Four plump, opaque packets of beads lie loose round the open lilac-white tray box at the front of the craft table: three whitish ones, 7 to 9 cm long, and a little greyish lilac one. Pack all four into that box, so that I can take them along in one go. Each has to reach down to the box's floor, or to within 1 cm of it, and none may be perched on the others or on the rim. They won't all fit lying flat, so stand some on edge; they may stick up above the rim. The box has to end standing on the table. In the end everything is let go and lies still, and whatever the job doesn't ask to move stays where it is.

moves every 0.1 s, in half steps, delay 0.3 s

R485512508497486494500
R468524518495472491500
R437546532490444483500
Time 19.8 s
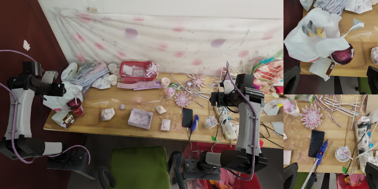C555 R607672364498589546600502500090 L383674369502588547600500497090

R416562542487426477500
R401572546485412472500
R397574546486408469500
R396572544489404471500
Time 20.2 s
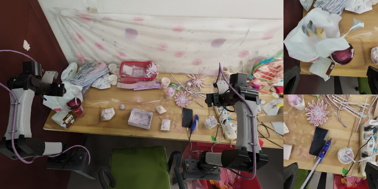C555 R600677366494591542599499517090 L383674369502588547600500497090

R398574544489404471500
R396576542489402471500
R392578541487402471500
R387572546491400473500
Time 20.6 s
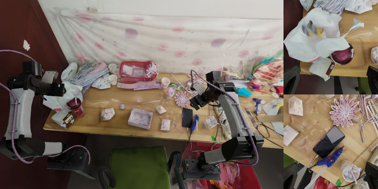C555 R580690373488595527578492561090 L383674369502588547600500497090

R385568550493400475500
R387576548491400475500
R388584543487400475500
R400588538486408480500
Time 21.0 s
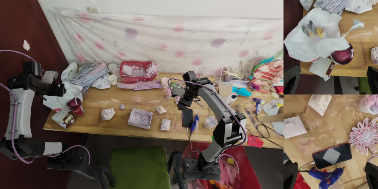C555 R560706378492599511537492593090 L383674369502588547600500497090

R409588533486414482500
R442572517486432486500
R462556506488446487500
R487528493491466491500
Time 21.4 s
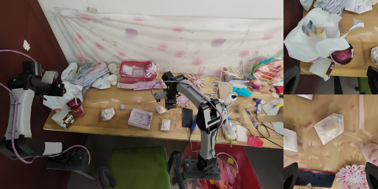C555 R540721385498600504489496599090 L383674369502588547600500497090

R499508490493480493500
R503500488493490495500
R503498488493494495500
R503500488493494495500
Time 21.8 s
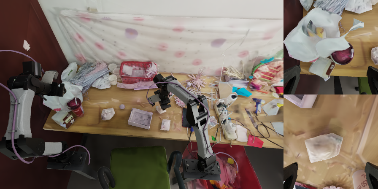C555 R533730387502600500465500594090 L383674369502588547600500497090

R503502488493496495500
R503504488493496495500
R503506490496498496500
R501504494
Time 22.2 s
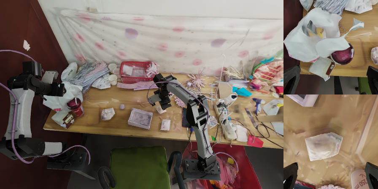C555 R533730387503600500463501593090 L383674369502588547600500497090

hold
hold
hold
R498524500
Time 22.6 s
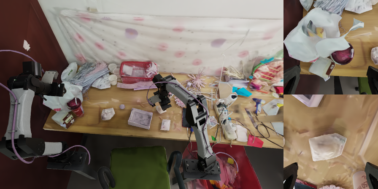C555 R533730386505600498461503592090 L383674369502588547600500497090

R494546501502500502500
R494570499
R492582501
R491570509504500504500
R491560513
R493540513504502504500
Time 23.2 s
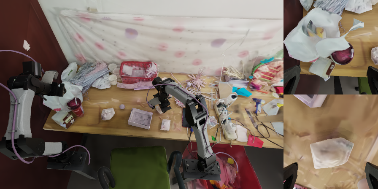C555 R534737384506600496461506592090 L383674369502588547600500497090

R495528509
R495516509
R496514504
R498512502
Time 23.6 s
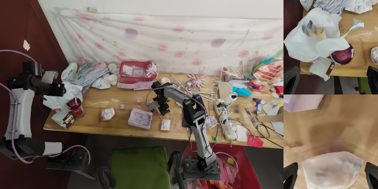C555 R533745384506600497461505592090 L383674369502588547600500497090

R500510500
R500510500500502500492
R502508500500502500492
R500506500500500500489
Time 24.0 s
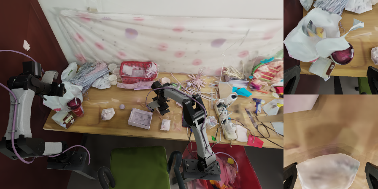C555 R533746385505600498461504592090 L383674369502588547600500497090

R500504500500500500493
R500502500500500502477
R500500500500502502480
R500500500500502500460
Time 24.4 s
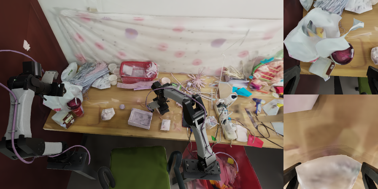C555 R533746385505600498461504592078 L383674369502588547600500497090

R500498500500500500460
R502496500500500500460
R502496498498500500460
R507480491496500498460
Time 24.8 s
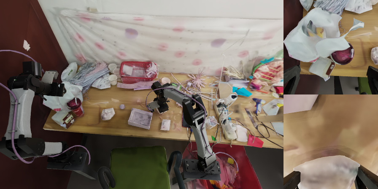C555 R533747385505600498461504592057 L383674369502588547600500497090

R510462485494500497490
R508438483494520497490
R506416485494540497490
R489402491500568500490
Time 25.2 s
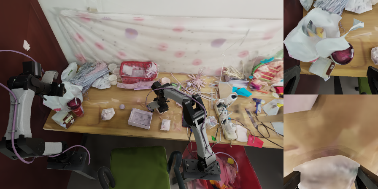C555 R533747385505600498461504592057 L383674369502588547600500497090

R479398490504588500490
R467406478506602499490
R456410471506608501490
R450418468506612501490
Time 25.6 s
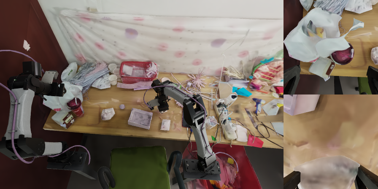C555 R533740384507600493479508597057 L383674369502588547600500497090

R444418468508614503490
R440424469510616503490
R440434467508618503490
R439444465509618505490
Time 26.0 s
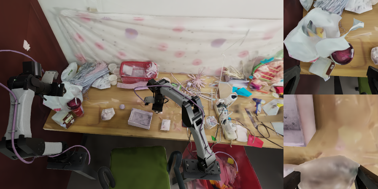C555 R527734381506599491527507596057 L383674369502588547600500497090

R440454467507620505490
R440466467506620503490
R436470469507620505490
R434484469505618505490
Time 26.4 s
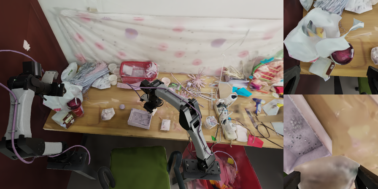C555 R518729376503600492571503570057 L383674369502588547600500497090

R438498467502618504490
R442502473500612502490
R445502476502606504490
R458496483502588504490
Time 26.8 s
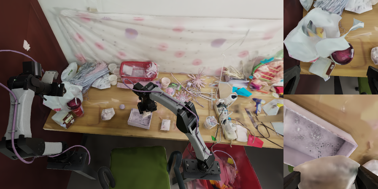C555 R510727370499600495597502523057 L383674369502588547600500497090

R470494487502572504490
R480488498504548504490
R487486506504530504490
R491484507504516504490
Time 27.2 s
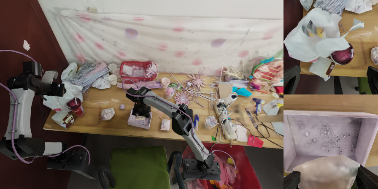C555 R504730365498600495598500478057 L383674369502588547600500497090

R493484507504510504490
R493484507504506504490
R493484507504504504490
R495484507
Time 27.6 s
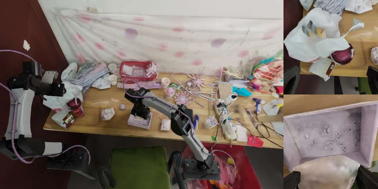C555 R503731364498600496593500464057 L383674369502588547600500497090

R496490504
R500494500
R502496500
hold
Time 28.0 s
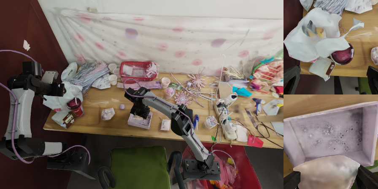C555 R502729365496600497592502462057 L383674369502588547600500497090

hold
hold
hold
hold
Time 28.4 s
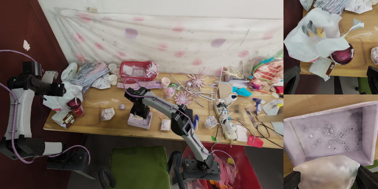C555 R502729364496600497592502462057 L383674369502588547600500497090

hold
R496520504502498502490
R491542507504496504490
R493562507504496504490
R493570505
R493568507504496504490
R491566507504498504490
R490548501504498504490
R489536493
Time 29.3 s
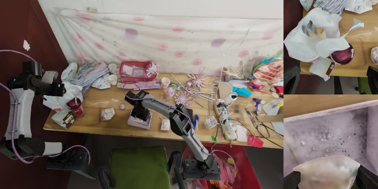C555 R503738364498600497592501462057 L383674369502588547600500497090

R492528487
R496520484
R501516488
R502508496
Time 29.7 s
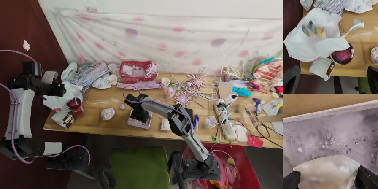C555 R501743364497600498593503463057 L383674369502588547600500497090

hold
hold
hold
hold
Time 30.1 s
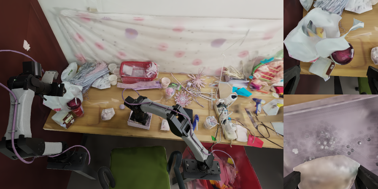C555 R501746362497600498593502464057 L383674369502588547600500497090

hold
R502498498500500502514 L521512510500514502491
R502498498500500500510 L543524519499528506491
R502496498498500500509 L584550528495554511486
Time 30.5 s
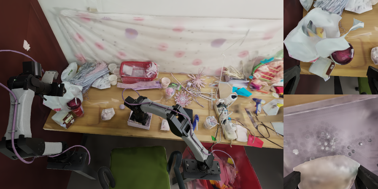C555 R501746362497600498593502464057 L383674369502588547600500497090

R500494498 L613572535490574515490
R507480493496500496500 L629586537488584518486
R515466488493500493500 L631588539488586520491
R518434486493500493500 L633584535490586519495
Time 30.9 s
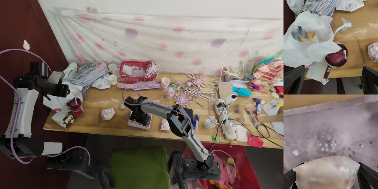C555 R501746362497600499593503463067 L391678372507589545598502480075

R518410486493500493500 L633582533492586519500
R513384490498496500500 L630584529490582519500
R510366497501490506500 L630584527490580519500
R532360500503486510500 L630578529494578517500
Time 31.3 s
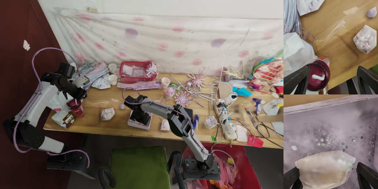C555 R503742361499600497593499463067 L412691378517593531578507438063

R557360503506482513500 L628574529494576515500
R595380501505482511507 L624578528494574515500
R622400506505484509507 L620584526492572515500
R637430504505488507512 L607588522491566513500
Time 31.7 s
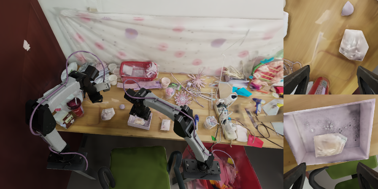C555 R503722361494600500594505466067 L434706384518597516545507411063

R637450504505490507508 L595588517491560513500
R637466504507492507512 L565574506493546511500
R634470508509494509509 L544560499493536509500
R624480510511498509505 L517534492495522507500
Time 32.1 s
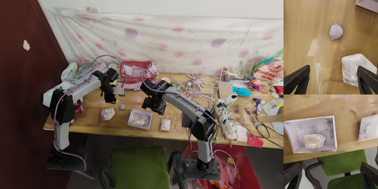C555 R523705362490599504594511469079 L454720391516598508510506401063

R616486509511500507500 L507516493496512504500
R585496506509498505500 L499506492496506502500
R563500507506496503500 L499506492494504503500
R527502509504492504500 L499506490494504503500
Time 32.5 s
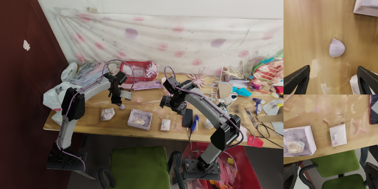C555 R548700361488599508593514465089 L462728394514599504494505400063

R505504509502492504500 L499506490494502503500
R493504509500492504500 L497510488494502503500
R493504509500494504500 L497510488494502503500
R493504507500494504500 L499508490494502503500
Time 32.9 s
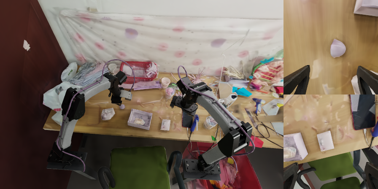C555 R560699361488599511592516463089 L463728394514599505492506400063

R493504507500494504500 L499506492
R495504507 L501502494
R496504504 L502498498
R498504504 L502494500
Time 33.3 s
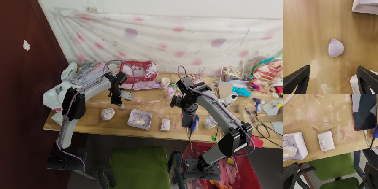C555 R559699361487598512592517465089 L462729393513599503491504400063

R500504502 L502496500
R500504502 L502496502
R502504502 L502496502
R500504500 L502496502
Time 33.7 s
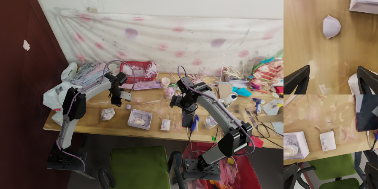C555 R559698362485598512593518467089 L462730392512599501491502400063

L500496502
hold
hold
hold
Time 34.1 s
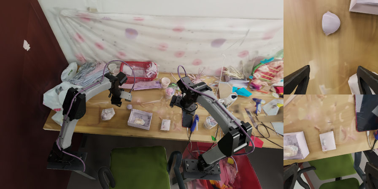C555 R559699362485598512593518467089 L462730392513599501491502400063

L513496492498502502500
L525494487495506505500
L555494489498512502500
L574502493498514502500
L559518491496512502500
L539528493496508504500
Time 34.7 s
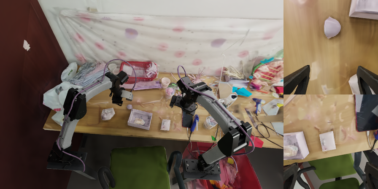C555 R559699362485598512593518467089 L466727393514599502489504401063

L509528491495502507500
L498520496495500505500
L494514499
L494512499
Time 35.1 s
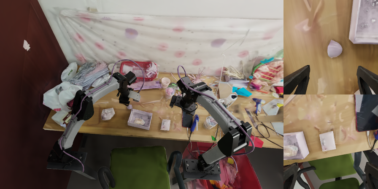C555 R559699362485598512593518467089 L477727393515599502482505402063

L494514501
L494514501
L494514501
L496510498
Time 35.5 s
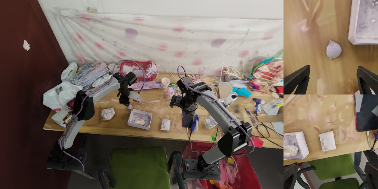C555 R559699362485598512593518467089 L477727392515599502482504402063

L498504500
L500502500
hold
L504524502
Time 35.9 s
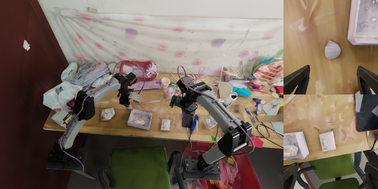C555 R559699362485598512593518467089 L477729392514599501481503402063

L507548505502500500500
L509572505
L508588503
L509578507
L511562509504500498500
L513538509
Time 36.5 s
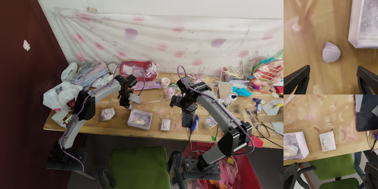C555 R559699362485598512593518467089 L477735392512599499481502402063

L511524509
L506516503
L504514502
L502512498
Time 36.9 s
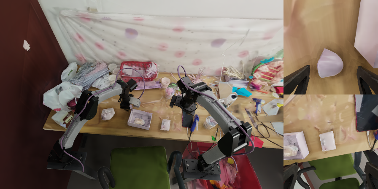C555 R559699362485598512593518467089 L477745392512599499481502402063

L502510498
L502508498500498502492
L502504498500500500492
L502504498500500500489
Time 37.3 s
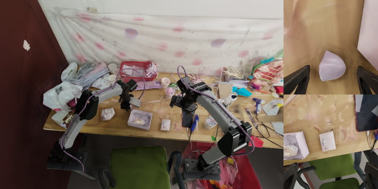C555 R559699362485598512593518467089 L477745392513599500481503402063

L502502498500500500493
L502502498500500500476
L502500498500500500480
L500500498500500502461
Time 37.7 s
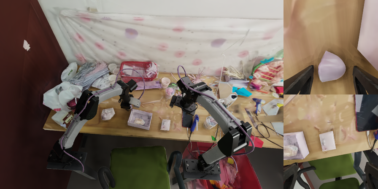C555 R559699362485598511593518467089 L477746392513599500481502402051

L500500498500500502466
L498498498500498502467
L498496498500498502467
L491482493496498504490
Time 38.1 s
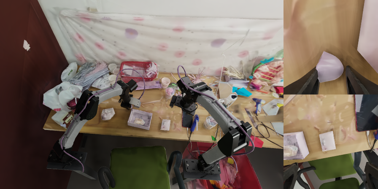C555 R559699362485598511593518467089 L478746392513599500481503402034

L484466486495500507490
L482442488493480511490
L485418494497462512490
L500404496501434510490
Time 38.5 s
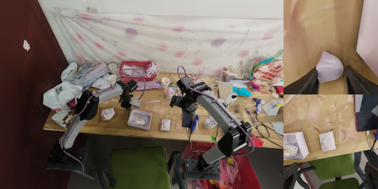C555 R559699362485598511593518467089 L477746392513599499482502402034

L505410487503414512490
L513422474503402510490
L520426467505394507490
L532438466506390503490
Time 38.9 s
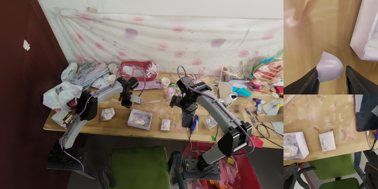C555 R559699362485598511593518467089 L477737390508600500500499400034

L542444467510386499490
L544462465511386495490
L539484459511384495490
L532500460509390495490
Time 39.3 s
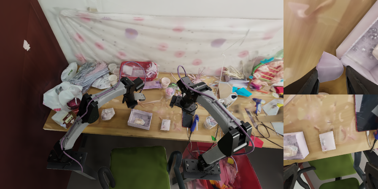C555 R559699362485598511593518467089 L483728383505600504546501411034

L530504468509396495490
L524502485509414493490
L518502496509430493490
L509496509509452495490
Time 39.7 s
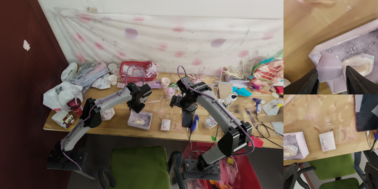C555 R559699362485598511593518467089 L491727371502600507583502444034

L504490516510470497490
L500490518510484499490
L500488518510492499490
L500484518510494499490
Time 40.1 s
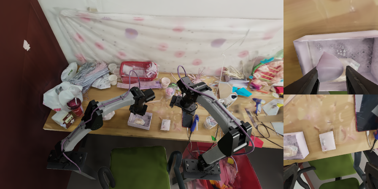C555 R559699362485598511593518467089 L495729367502600509596501472034

L500484516510496499490
L502484514508498499490
L501486512506500497490
L501488508
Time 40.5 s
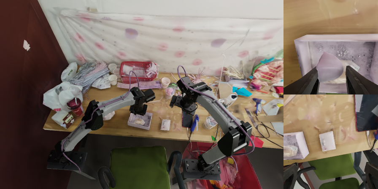C555 R559699362485598511593518467089 L495730367501600510597501477034

L498496502
L498496500
L498496500
L498496500
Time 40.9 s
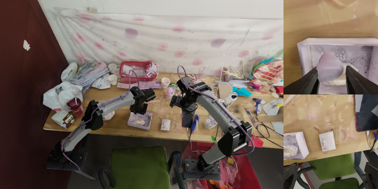C555 R559699362485598511593518467089 L496728369502599513597501478034

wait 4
L500496498
L500494500
L500494500
L502490500
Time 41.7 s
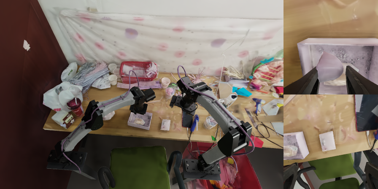C555 R559699362485598511593518467089 L496729369501599513597502478034

L502492500
L500494504
L499496506500498500490
L503522508
L505544509
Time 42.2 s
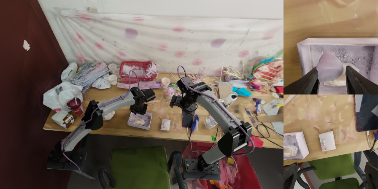C555 R559699362485598511593518467089 L495729369501599513597502477034

L505566507
L501582506
L498586504
L501580506500498500490
